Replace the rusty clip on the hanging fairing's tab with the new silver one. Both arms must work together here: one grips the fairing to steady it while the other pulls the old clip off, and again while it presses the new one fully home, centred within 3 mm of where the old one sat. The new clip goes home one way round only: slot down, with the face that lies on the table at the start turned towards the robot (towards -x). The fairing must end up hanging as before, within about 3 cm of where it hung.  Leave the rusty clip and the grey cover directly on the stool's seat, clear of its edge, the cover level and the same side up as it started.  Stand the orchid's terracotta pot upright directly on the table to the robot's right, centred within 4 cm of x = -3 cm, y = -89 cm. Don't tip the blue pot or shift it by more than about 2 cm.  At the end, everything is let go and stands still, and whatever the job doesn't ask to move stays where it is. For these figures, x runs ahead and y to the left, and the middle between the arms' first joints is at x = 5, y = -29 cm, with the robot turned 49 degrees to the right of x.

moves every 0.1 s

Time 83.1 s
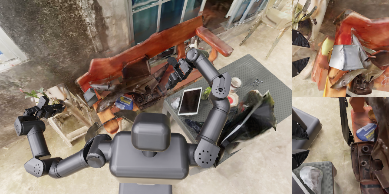C561 R544758412471595493585530543019e593686358 L356783386540571558577509436017e385737282

L485520509
L492520504
L496519502
L497515501
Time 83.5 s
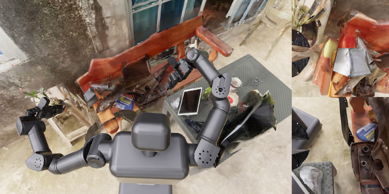C561 R544758412471595493585530543019e593686358 L353790388540571558577509436017e384737287

L498512500
L498506500
L498503500
L498501500500500500483
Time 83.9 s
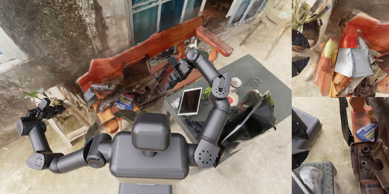C561 R544758412471595493585530543019e593686358 L353792388540571558577508437014e385738288

L498501499500500500483
L499500499500500500489
L499500500500500500492
L499500500500500500492
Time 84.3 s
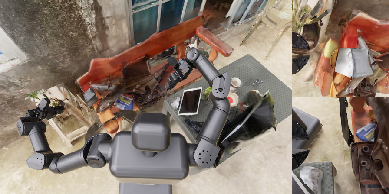C561 R544758412471595493585530543019e593686358 L353793388540571558577508436009e385738288

L499500499500500500492
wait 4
L502497502
L505493504
L511484508
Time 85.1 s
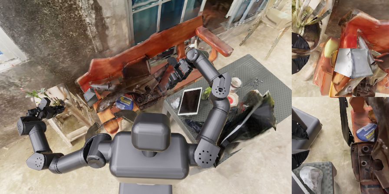C561 R544758412471595493585530543019e593686358 L354791388540572557577507437009e384738287

L514477511
L515466513
L515460513
L523460516502505501492
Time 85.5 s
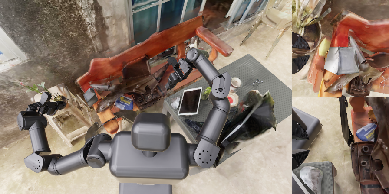C561 R544758412471595493585530543019e593686358 L360780392541571557577507436009e383735286

L531464518501508501492
L538469519501510500493
L542471521502511500492
L544474521501511501493
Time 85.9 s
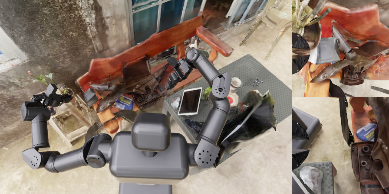C561 R544758412471595493585530543019e593686358 L375769399548571551568507427009e381731289

L544474521501511501492
L546475519501510500492
L547479516501509500492
L551484512501507501492
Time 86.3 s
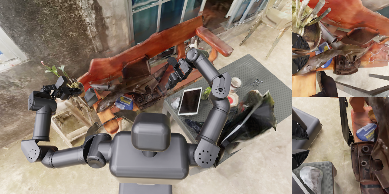C561 R544758412471595493585530543019e593686358 L394761406554571545558507419009e379726295

L554488510501504501492
L559493505
L562496502
L564498500501500500492e502507508
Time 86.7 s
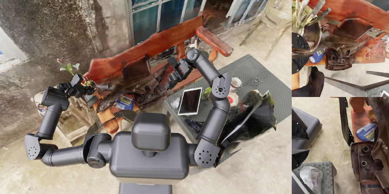C561 R544758412471595493585530543019e593686358 L417760408554571545558507419009e379725297

L564498500e503506512
L564497500
L562496500501500501492
L562497500
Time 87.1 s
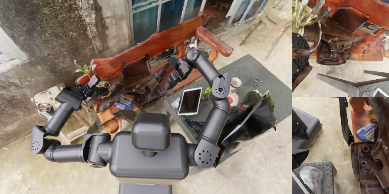C561 R544758412471595493585530543019e593686358 L442761407552572546560507420009e381728305

L563496501502501501492
L563496500
L564496498503501499492
L562498497502500499492
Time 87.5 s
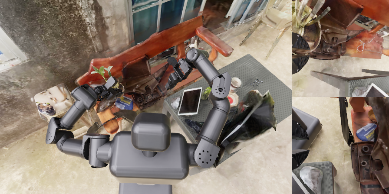C561 R544758412471595493585530543019e593686358 L466763406551572547561507421009e391739320

L561500494
L560501493502500499492e531513533
L556504493
L554508492
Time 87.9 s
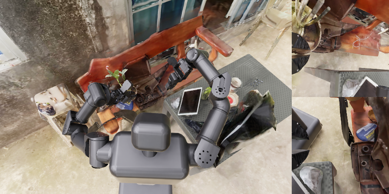C561 R544758412471595493585530543019e593686358 L489766402551571548563508422009e406748333

L557510487500500499492e532511522
L553511488e527506518
L554512487
L554512486500500500492
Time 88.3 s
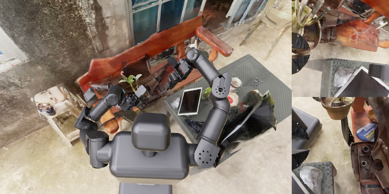C561 R544758412471595493585530543019e593686358 L511771397550571549564508424009e418752340

L555512485e528503516
L544509488e518496514
L531506492
L515501498
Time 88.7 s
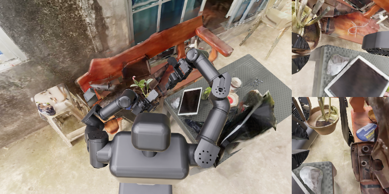C561 R544758412471595493585530543019e593686358 L526775393550572549564508423009e427754344

L506498498
L500497502
L500497501
L500497501
L501497501
L501497501
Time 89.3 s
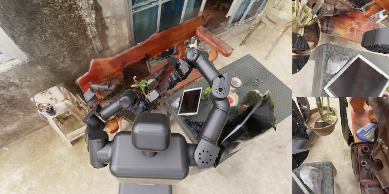C561 R544758412471595493585530543019e593686358 L527775393550571549564508423009e428754345

L501498500
hold
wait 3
R494504496501500496500
R487508493502500493500
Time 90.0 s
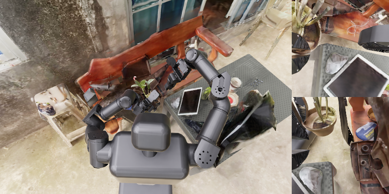C561 R542759411473596494587527542019e592684358 L527775393550571549564508423009e428754345

R480515487502500487500
R474520483502500484500
R477521482502499486500
R483521486501500490500e478488501
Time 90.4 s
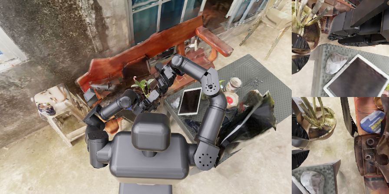C561 R531766406491600497590509542019e585678359 L527775393550571549564508423009e428754345

R489519491500500495500e486497502
R494518494
R499517497
R500517496
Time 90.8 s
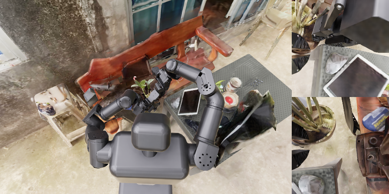C561 R529773404494600497590506542019e582679360 L527775393550571549564508423009e428754345

R500513498
R499510498
R499505499
R499502499e503505501
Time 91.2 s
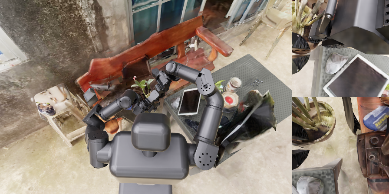C561 R529776403494600497590506542019e582681360 L527775393550571549564508423009e428754345

R499500500500500500482
R499501499500500500482
R501501500501500499488
R502501501501500499492
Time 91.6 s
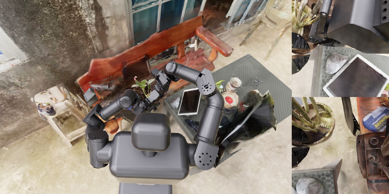C561 R528776403494600497590507542009e583681360 L527774393550571549564508423009e428754345

R502501501500500499492
R502501501500500499492
R502501501
R502501501
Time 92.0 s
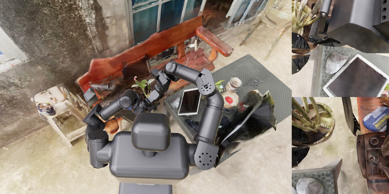C561 R528776403494600497590507542009e582681360 L527774393550571549564508423009e428754345

R502501501
R502501501
R502501501
R502501501
R502501501
R502501501
R502501501 L499500500500499500509
R502501501
R503501501
L499502501
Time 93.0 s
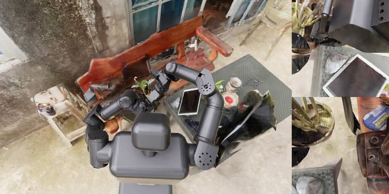C561 R529776404495600498590506542009e583681360 L528774392551571549564508423009e428754345

L499502502
L499502501500499501514
L499501501500500501510
L495493496500500500506e489489505
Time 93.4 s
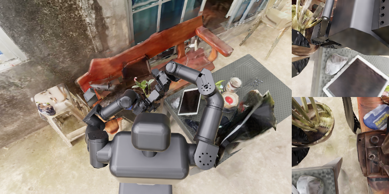C561 R530776403495600497590505542009e583681360 L527774393550571550565508424018e428753345

R498499499 L492484491e484484507
R498499500 L496480481
R498499500 L502480471
R498499501 L503483468
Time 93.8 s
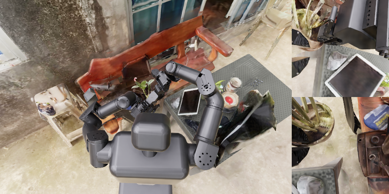C561 R529776403495600497590505542009e583682360 L525766385549571551565508425018e423748347

R498499501e503505501 L500485471e490484507
R506492512502500502493e508506500 L495489479e483480506
R515487521503500504493 L490491486
R525480526504499504493 L487493491
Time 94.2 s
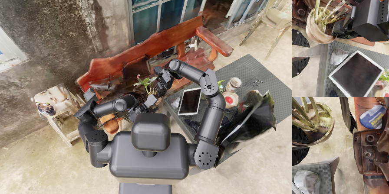C561 R534773408492600500590507544009e586683360 L521762378549571550565508424018e417743348

R528479522503497504493 L485493494
R538474515502495502493 L484493496e477481497
R546470508500492501493 L484494495e476479496
R550468506500490501493 L483494497
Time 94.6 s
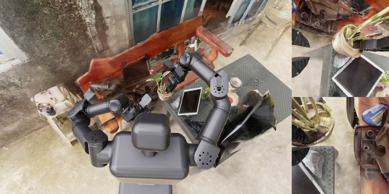C561 R552762413490600500584508553008e593682357 L514760377549571550565508424018e409737345

R548467504501490501493 L483495495
R549468501501489501493 L480494497
R554468500501488500493 L478495498499500501500
R560474497501488499493e531473469 L468496502499499502510e473481481
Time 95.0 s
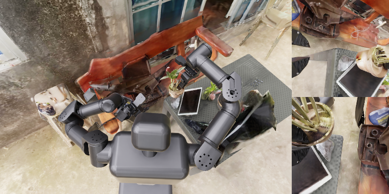C561 R570751414488599499576510564008e603676350 L505758377549572550565508425019e400732339

R563477494501488499493e531473465 L460496505500498502510
R564485489500490498493e531483466 L448495511500496504519
R557495488500492498493 L443496512499496504515
R551499487500492499493 L439496515499496504522
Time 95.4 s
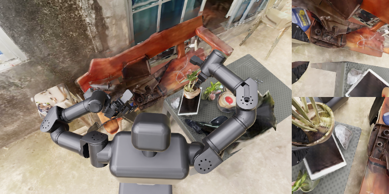C561 R594746410489599497566509575008e615670336 L483756382543574551568511427038e386721325

R551499487501492499493 L438497515499495504516
R551499488501493499493 L439497515499494504521
R551500488500493500493 L440497514499494504515
R551500488500493500493e524517475 L443503512500489503519
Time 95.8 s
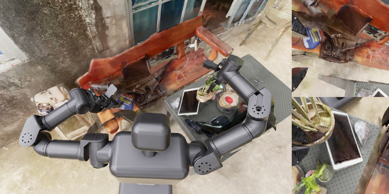C561 R615745404490599496556510582009e625672325 L458754389534576555574515434061e378703306

R552500489501494499493e523520477 L446509510501483501513
R541508491501495500493 L453519503502477498514e506447463
R533514493501496500493 L456524502503472496509e507465475
R522526495 L459531498503470494511
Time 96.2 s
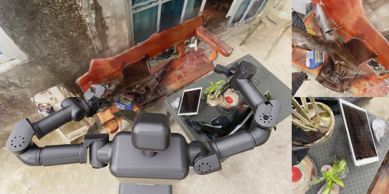C561 R631750400490599495550509586009e632679319 L437759395514570570593516466076e378685292

R513534497501499500493 L461531499504468493508
R506541497 L463531498504467493510
R503544498 L464530499504467493507
R502544498 L465531499504468493510
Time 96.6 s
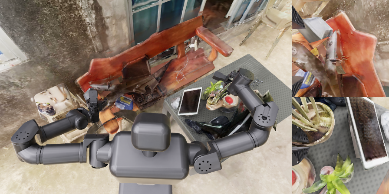C561 R633766398490599496549509586009e633685318 L420769397483563576598508516087e377692294

R503544498e503521504 L464531502504469493507
R503538499e503520504 L469534506503477494507
R501533499 L473535510502485496500
R501527501 L476537513500492498500
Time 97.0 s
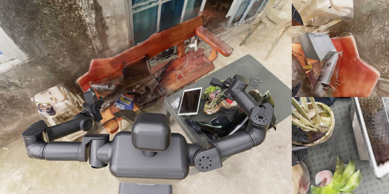C561 R634781397490599496549509586009e634691320 L407781401465560572590500544094e377706301

R501525501 L480537516499497499500
R501519502 L485530514
R500514502 L489524510
R501507503 L495514504
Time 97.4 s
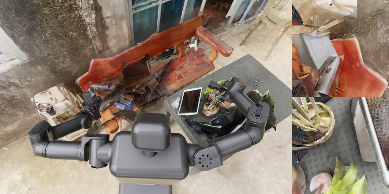C561 R634788397490599495550509586009e633693322 L401790407464561571589499546094e377713304

R501502502 L499507499
R501500503 L502503498
R500500503 L502503498
R500500503 L501502499
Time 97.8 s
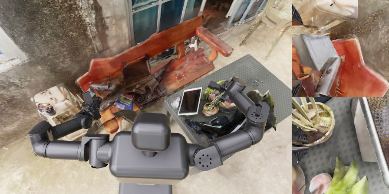C561 R634788397490599495549509586009e633694322 L401791407464561571589500546094e377713304

R500500502 L501502499
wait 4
R500501500
R500502500
R500503500
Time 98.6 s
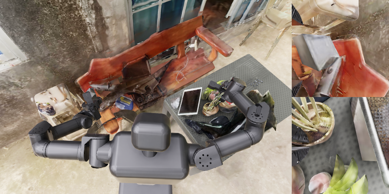C561 R634789398490599496549508586009e633694322 L401792407464561570589499546094e377714304

hold
R500502501
R500502501
R500502501
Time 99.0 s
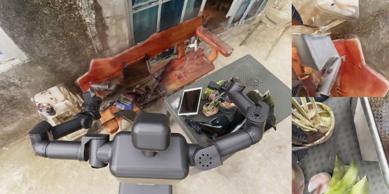C561 R634790398490599496550508586009e633694323 L401792407464561571589499546094e377714304

hold
R500503500
R500504500
R500500500
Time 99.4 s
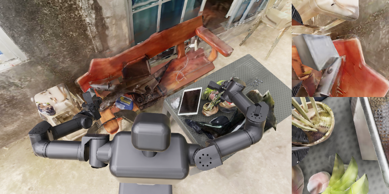C561 R634790398490599496550508586009e633694323 L401792407464561571589499546094e378714304

R500500500
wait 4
R500500500500500500509 L498505505500499500500
L495511509500497500500
R500500500500500500514 L491516516500496501500
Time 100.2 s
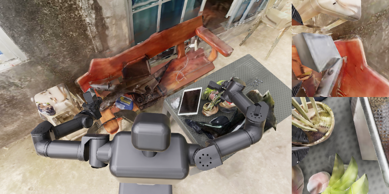C561 R634790398490599496549508586010e633694323 L400796409463562569588499548094e378717306

R500500500500500500512 L488519522500495501500
R502491500500500500511 L487518523500497500500
R502481501500500500505 L486514521
R503474505 L485513520
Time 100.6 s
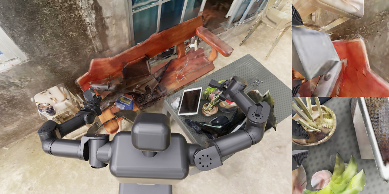C561 R635785399490599496549509587021e633692323 L396804417461562568586499550094e381725310

R504472508 L487513520
R507467519 L489510516
R508464528 L491506512
R507470526e490497517 L495502507
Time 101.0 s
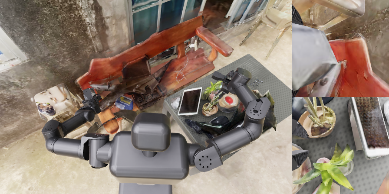C561 R637771407490599496549509587021e630689327 L393809422461562568586500551094e383729313

R507479518e493501512 L497498504
R503492509 L498497503
R501498504 L499497502
R501502499 L499497502501500501476
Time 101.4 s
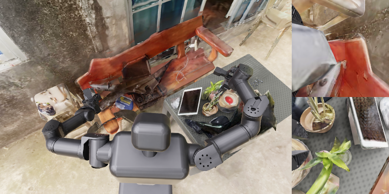C561 R638767410490599496549508587021e628689330 L392808423460562568586500551093e384730313

L499497502501500501476
L499499501500499500479
L499500500500499500482
L500499500500500500482
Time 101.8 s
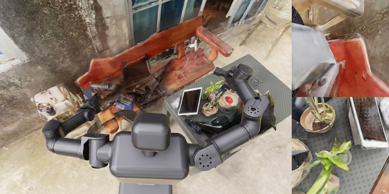C561 R638768410490599496549509587021e628689330 L392808423460562568586500551090e384729313

L500499500500500500482
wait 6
L500493500
L500485500
L497473502
L494466502
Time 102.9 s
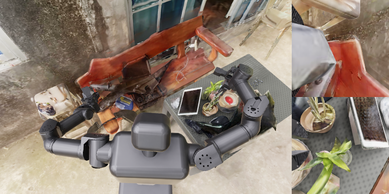C561 R638768410490599496549509586021e628689330 L391801423460562567586500551090e382725312

L479463505
L466464507501499500490
L455464508501497501490
L452464509
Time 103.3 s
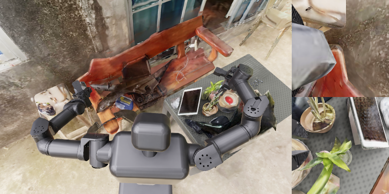C561 R638768410490599496549509586021e628689330 L378787425459562567585500552090e379716309

L450470509501498501490
L448475508501497501490
L449487505
L448492504500497500490
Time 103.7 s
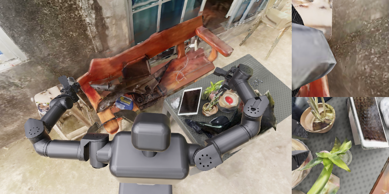C561 R638768410490599496549508587021e628689330 L358779428458562566584500554090e378712308

L448501502500497500490
L449505504
L448508502500497501490
L448507502500497501490
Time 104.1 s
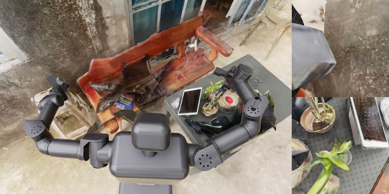C561 R638768410490599496549508587021e628689330 L338781430456562565583500556090e379714311

L460511501
L468514498500497500490
L482520497
L490523495e505517504
